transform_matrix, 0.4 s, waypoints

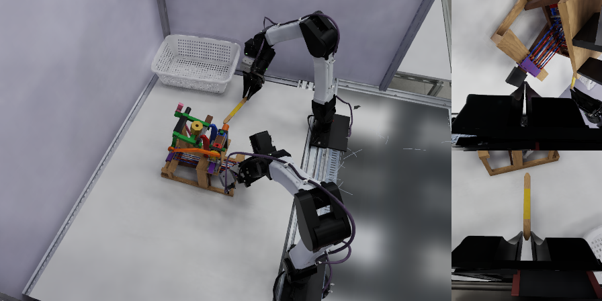R 319 -318 88, 29 82 -49, 95 -32 3, 15. L 233 19 90, 54 -17 -82, 61 -59 53, 0. Camera 126 621 1074, 16 -55 -82, -96 -28 -1
right matrix: 0.132 0.948 0.288 0.319 0.476 -0.316 0.821 -0.318 0.870 0.029 -0.493 0.088; gripper: 0.015
left matrix: 0.578 0.610 0.542 0.233 0.788 -0.591 -0.174 0.019 0.214 0.527 -0.822 0.090; gripper: 0.000

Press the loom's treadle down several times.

right matrix: 0.038 0.998 0.056 0.325 0.507 -0.068 0.859 -0.264 0.861 -0.004 -0.509 0.092; gripper: 0.000
left matrix: 0.578 0.611 0.542 0.233 0.787 -0.592 -0.173 0.019 0.215 0.526 -0.823 0.090
